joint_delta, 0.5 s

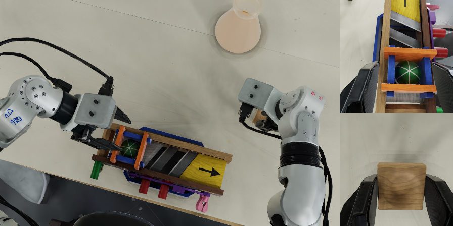R joints -77 -46 63 53 10 19 76, 362 -186 37, 8 25 -97, 97 -26 1, 38. L joints -61 78 -37 -17 -56 35 -64, 238 74 173, -10 -77 -63, -99 6 9, 47. Camera 102 -44 918, 25 6 -97, 22 -98 0

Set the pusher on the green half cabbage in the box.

R688308314123684412344462 L512332512814364503429491
